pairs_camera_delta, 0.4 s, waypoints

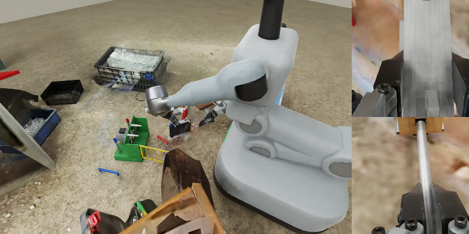R 179 66 1431, -76 62 19, -37 -66 65, 8. L 29 51 1331, 54 42 73, 37 66 -65, 29. Camera 1090, 0 -70 -71

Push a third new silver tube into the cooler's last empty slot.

R: position x=-6 y=+3 z=-3 rotation rx=-0.1 ry=+0.5 rz=+0.2 grip=-8 | L: position x=+0 y=+0 z=+0 rotation rx=-0.1 ry=-0.3 rz=-0.2 grip=-29
